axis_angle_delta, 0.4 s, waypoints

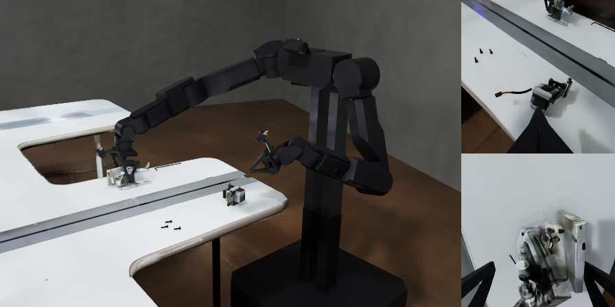R 707 -383 56, 8 0 -100, -15 -99 -1, 98. L 460 61 139, 53 -66 -53, -78 -62 0, 0. Base. Camera 1550 1235 783, -61 -72 -34, -76 64 0

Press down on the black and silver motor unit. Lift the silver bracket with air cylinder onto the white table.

right position: -0.1 -0.2 6.3; rotation: 0.15 -0.94 0.31 0.9; gripper: 10.0
base: 0.0 0.0 0.0
